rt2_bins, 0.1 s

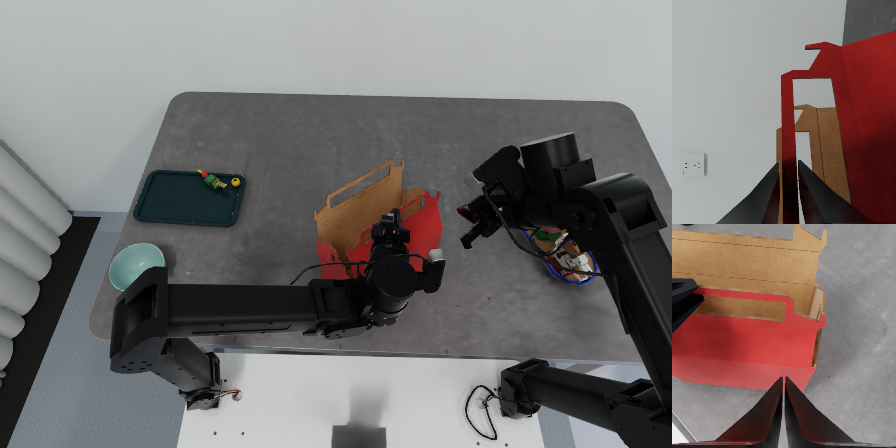R 245 -163 307, 47 45 -76, 68 -74 -2, 0. L 250 -52 280, 97 -21 -11, -13 -8 -99, 9. Camera -137 34 872, 53 2 -85, 3 -100 -1

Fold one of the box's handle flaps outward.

0 128 128 128 128 128 128 255 125 126 127 128 127 128 255
